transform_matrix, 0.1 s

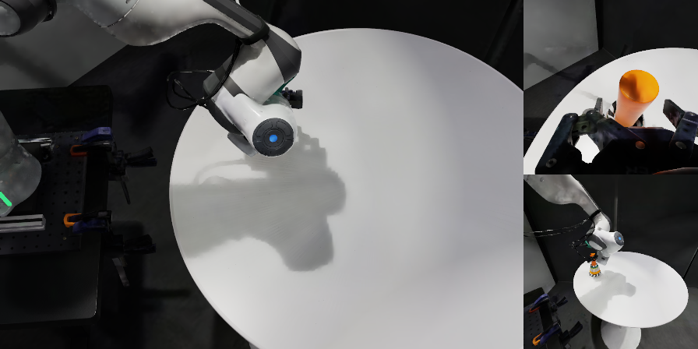R 564 100 138, 2 77 -64, 100 -1 1, 88. Camera 494 -744 1210, 4 51 -86, 100 -8 0
matrix: 0.002 1.000 0.017 0.564 0.637 -0.014 0.771 0.100 0.771 0.009 -0.637 0.138; gripper: 0.088

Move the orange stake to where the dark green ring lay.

matrix: 0.003 1.000 0.007 0.562 0.642 -0.007 0.766 0.099 0.766 0.002 -0.642 0.138
